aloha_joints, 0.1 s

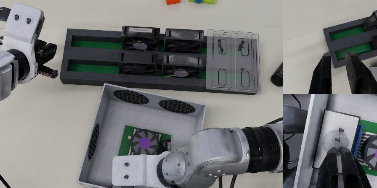R joints -78 -32 68 -29 89 72 -16, 164 36 60, -2 42 -91, 100 5 0, 6. L joints -56 66 -18 5 -76 70 4, 385 219 154, 69 -23 -69, -31 -95 1, 17. Camera 89 35 721, 34 1 -94, 4 -100 0
[-0.976, 1.157, -0.309, 0.086, -1.324, 1.218, 0.067, 0.21, -1.356, -0.565, 1.185, -0.504, 1.545, 1.253, -0.286, 0.08]

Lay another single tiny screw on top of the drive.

[-0.976, 1.157, -0.309, 0.086, -1.324, 1.218, 0.067, 0.22, -1.346, -0.567, 1.192, -0.503, 1.539, 1.253, -0.286, 0.00]
